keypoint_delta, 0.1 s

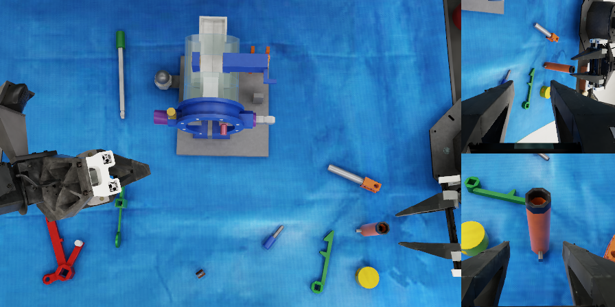R 299 733 33, -87 49 -5, -5 2 100, 37. L -106 563 97, 75 59 31, 61 -79 3, 22. Camera 809, 2 98 21, 100 -2 0

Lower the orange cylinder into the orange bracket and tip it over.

R484509500500501497500501506 L500500500497503500503496500
